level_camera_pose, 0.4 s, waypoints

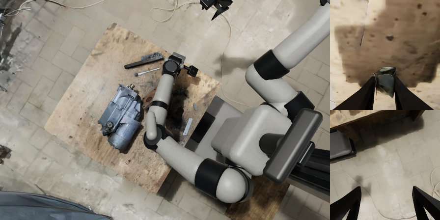R 191 840 488, -32 91 -28, -65 0 76, 61. L 48 1007 284, 0 100 1, -40 0 -92, 23. Camera 1021, 0 100 7, 100 0 0
R548710372468591472435500576061 L512752321500600501460500408023

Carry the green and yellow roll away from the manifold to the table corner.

R548710372468590472435500576062 L512726318500600500460500408018
